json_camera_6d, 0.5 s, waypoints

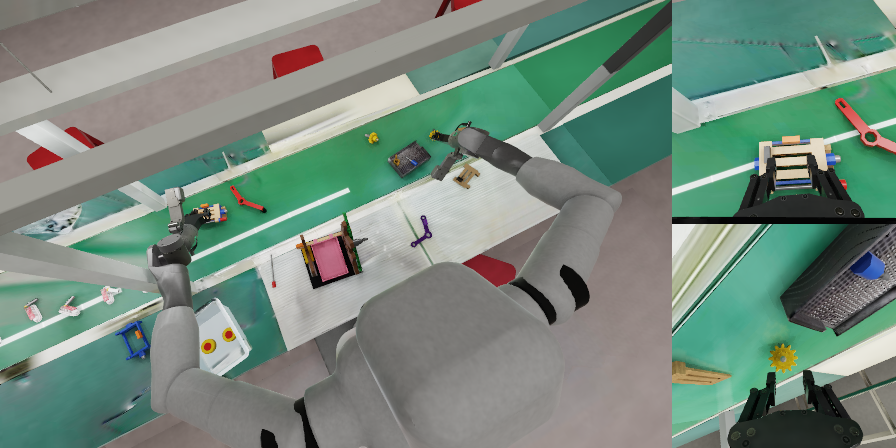R 382 -316 1093, -8 -32 94, -95 -26 -17, 30. L -458 -40 990, -15 -45 88, 98 -21 6, 35. Camera 1014, 0 -29 -96
{"right": {"position": [0.382, -0.316, 1.093], "rotation": [-0.303, 0.910, 0.285, -0.950, -0.264, -0.168], "gripper": 0.030}, "left": {"position": [-0.458, -0.040, 0.990], "rotation": [-0.158, -0.866, -0.475, 0.976, -0.210, 0.057], "gripper": 0.035}}

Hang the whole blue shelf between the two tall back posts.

{"right": {"position": [0.382, -0.316, 1.093], "rotation": [-0.304, 0.909, 0.285, -0.950, -0.265, -0.167], "gripper": 0.031}, "left": {"position": [-0.460, -0.059, 1.021], "rotation": [-0.151, -0.863, -0.482, 0.978, -0.202, 0.055], "gripper": 0.035}}
